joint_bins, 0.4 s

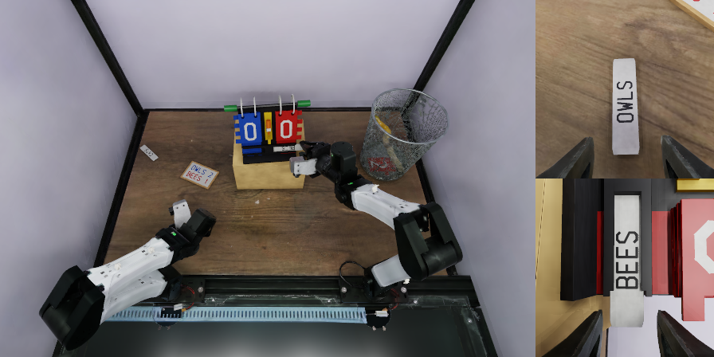R joints 22 85 43 25 -12 -84, 399 -101 198, 78 55 -31, 35 2 94, 36. L joints -39 54 16 -28 -38 -52, 205 284 48, 63 29 -71, 40 -91 -2, 43. Camera -172 3 959, 52 1 -86, 0 -100 -1

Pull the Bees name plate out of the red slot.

126 132 130 131 125 126 99 128 128 128 128 128 128 121
